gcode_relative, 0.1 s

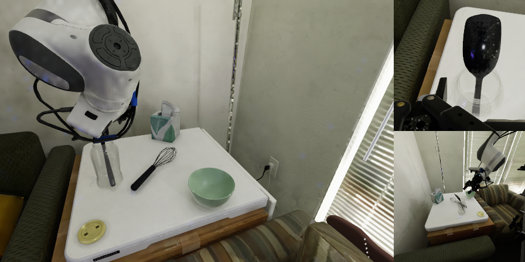R 599 152 244, 28 71 -64, 93 -38 -1, 88. Camera 319 -346 484, 76 48 -44, 55 -83 4

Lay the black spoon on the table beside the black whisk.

G4 P0
